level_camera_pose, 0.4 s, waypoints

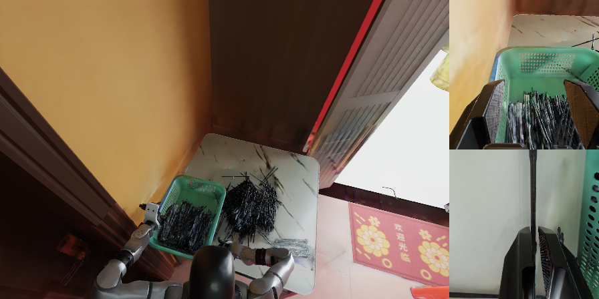R -8 1087 283, -45 84 30, -73 -54 42, 5. L -244 854 393, 27 35 90, 96 -1 -29, 49. Camera 1102, 1 77 64, 100 -1 0
R498772321455584530427446542005 L439714348527535590596499471049

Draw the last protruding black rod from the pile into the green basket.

R497769317449584520429446545000 L439714348527535590596499471050
